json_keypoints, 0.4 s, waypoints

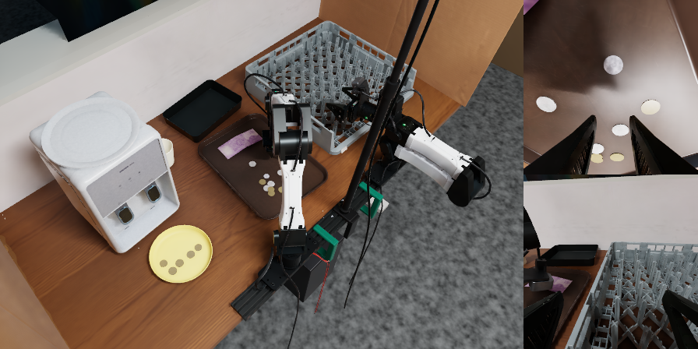R 242 -233 188, 99 11 -8, 11 -99 -2, 93. L 292 -4 46, 0 0 -100, -66 -75 0, 32. Camera -302 672 1134, 42 -42 -80, -70 -71 1
{"right": {"points": [123.1, -246.5, 197.6, 235.8, -176.9, 188.7, 248.1, -289.6, 186.9]}, "left": {"points": [292.0, -4.1, 166.5, 274.9, -23.6, 46.5, 309.2, 15.6, 46.5]}}

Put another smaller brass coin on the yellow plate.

{"right": {"points": [123.1, -246.4, 197.7, 235.7, -176.8, 188.9, 248.2, -289.5, 187.2]}, "left": {"points": [261.2, -34.9, 152.9, 246.3, -56.0, 33.0, 278.4, -16.0, 32.9]}}
